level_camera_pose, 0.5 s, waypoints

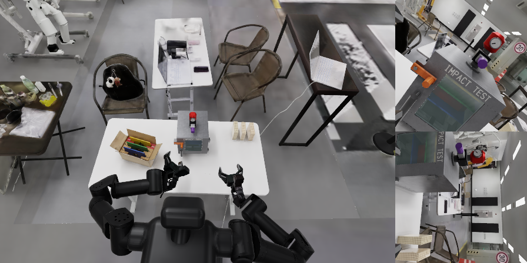R 206 1151 533, -19 11 98, 98 0 19, 99. L -111 1166 598, 12 21 97, 61 75 -24, 100. Camera 1380, 2 83 56, 100 -2 0
R552788383481511598598500519099 L472791399512521597561575476100

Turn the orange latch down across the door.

done
